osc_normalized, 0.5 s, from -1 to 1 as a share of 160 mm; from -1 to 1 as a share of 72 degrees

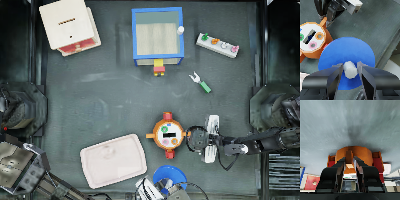R -80 -142 47, 7 65 -76, -99 11 0, 13. L -222 -66 157, 28 -47 -84, -82 -57 4, 22. Camera 0 -2 870, 5 0 -100, 1 -100 0

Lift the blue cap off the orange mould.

[-0.018, 0.004, -0.003, -0.001, -0.003, -0.004, 1.00, 0.675, 0.510, -0.094, 0.101, 0.139, -0.013, 1.00]
